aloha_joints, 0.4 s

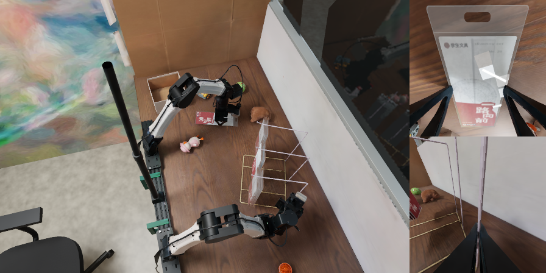R joints -4 126 72 42 -41 -7, 568 -175 148, 78 61 -16, 62 -79 -1, 3. L joints 16 131 97 -59 0 35, 398 371 16, -4 0 -100, -31 -95 2, 82. Camera 101 -458 1240, 13 51 -85, 97 -24 0
[0.277, 2.280, 1.687, -1.026, 0.004, 0.613, 0.90, -0.065, 2.206, 1.253, 0.735, -0.723, -0.122, 0.03]

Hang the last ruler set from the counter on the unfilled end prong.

[0.260, 2.059, 1.612, -1.008, 0.107, 0.601, 0.79, -0.065, 2.206, 1.253, 0.735, -0.723, -0.122, 0.00]
